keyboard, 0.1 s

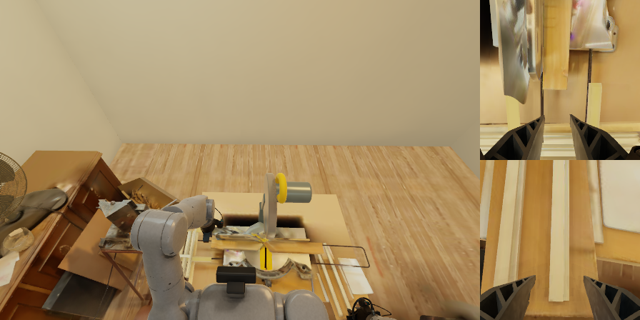R 497 1194 124, -5 91 42, 99 0 12, 39. L -170 1006 407, 0 100 1, -2 1 -100, 20. Camera 1239, -1 75 66, 100 2 0

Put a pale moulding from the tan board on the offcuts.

R> f1 w1 x2
